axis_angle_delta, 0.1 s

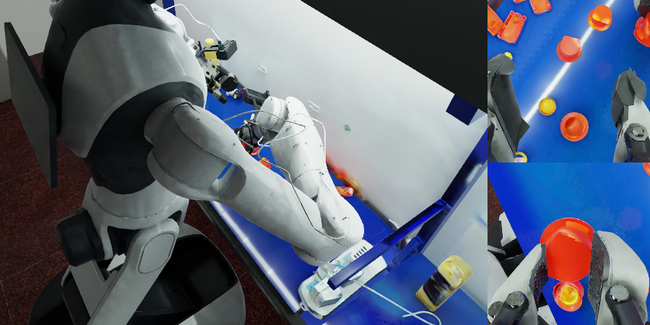R 271 20 131, -9 62 -78, 80 -43 -42, 28. L 313 150 202, 41 -67 -62, -82 -57 8, 61. Camera -170 -635 941, 37 54 -75, 82 -57 0

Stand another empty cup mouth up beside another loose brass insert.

right position: 2.0 -1.7 1.6; rotation: 0.67 0.62 -0.40 10.0; gripper: 1.4
left position: -0.2 -2.3 0.3; rotation: -0.86 -0.39 -0.32 6.1; gripper: 6.0
